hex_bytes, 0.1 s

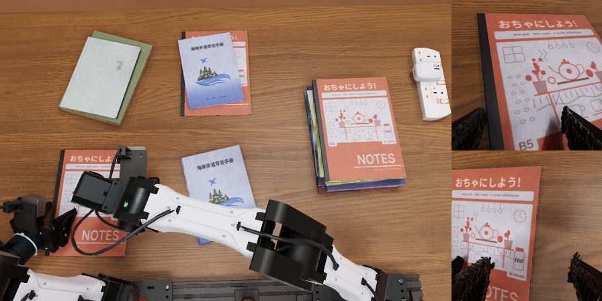R -211 809 185, -28 89 37, 96 27 10, 63. L -384 877 152, 33 58 75, 95 -19 -26, 63. Camera 897, 0 95 32, 100 0 0

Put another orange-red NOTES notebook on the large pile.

80080080080080080049A8098368258008008004A4
